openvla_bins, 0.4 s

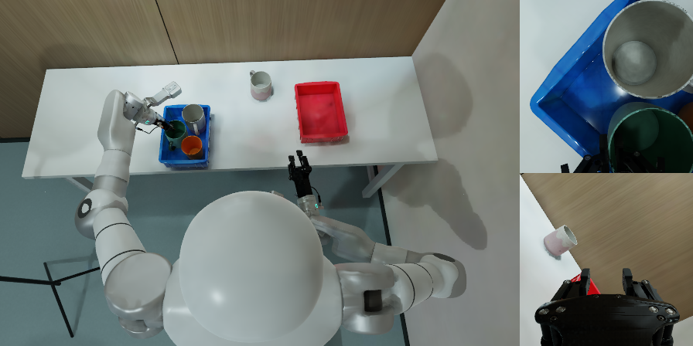R 116 -48 1069, -19 -93 31, 50 -36 -79, 36. L -339 -181 1247, 23 6 97, 73 65 -21, 6. Camera 1184, 0 -36 -93

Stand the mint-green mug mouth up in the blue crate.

128 128 128 128 128 128 135 128 128 129 127 129 128 86
